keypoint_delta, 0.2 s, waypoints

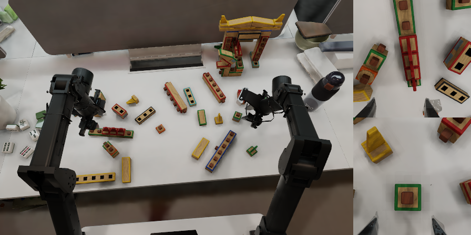R 273 835 445, -45 87 20, 43 1 90, 49. L -298 745 371, 5 100 5, 21 -6 98, 43. Camera 903, -2 89 46, 100 2 0

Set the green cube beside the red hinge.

R496510502497499497501499505 L500501500501499504499499496
